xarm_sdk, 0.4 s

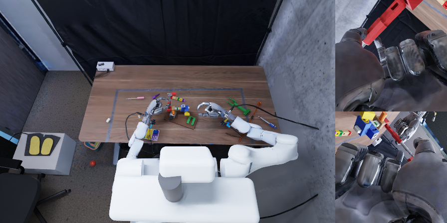R 433 -139 230, -16 95 -27, -99 -15 6, 29, tips -51 -146 239, -48 -182 239, -25 -147 137, -3 -149 133, 15 -155 126. L 520 57 206, 22 -96 -20, 97 24 -7, 17, tips -68 153 225, -69 180 226, -35 153 129, -16 156 127, 5 164 120. Camera -160 41 1321, 48 2 -88, -1 -100 -2
right.set_servo_cartesian([433.1, -138.7, 230.3, 167.7, 74.2, -93.1])
right.set_gripper_position(259)
right.move_thumb(-51.3, -145.8, 238.8)
right.move_index(-48.1, -182.2, 238.6)
right.move_middle(-24.6, -146.6, 136.6)
right.move_ring(-3.2, -148.6, 133.4)
right.move_little(15.0, -154.6, 125.9)
left.set_servo_cartesian([520.2, 56.9, 205.6, -160.9, 78.0, 122.5])
left.set_gripper_position(154)
left.move_thumb(-68.4, 153.5, 224.8)
left.move_index(-69.4, 180.4, 226.2)
left.move_middle(-34.5, 152.9, 128.6)
left.move_ring(-15.7, 155.8, 126.7)
left.move_little(5.2, 163.9, 119.7)

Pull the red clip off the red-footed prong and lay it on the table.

right.set_servo_cartesian([433.1, -138.7, 230.3, 167.8, 74.1, -93.0])
right.set_gripper_position(276)
right.move_thumb(-51.1, -146.2, 238.7)
right.move_index(-47.9, -181.5, 238.4)
left.set_servo_cartesian([519.9, 55.9, 198.7, -159.6, 78.5, 124.3])
left.set_gripper_position(0)
left.move_thumb(-68.5, 153.3, 224.9)
left.move_ring(-15.7, 155.6, 126.9)
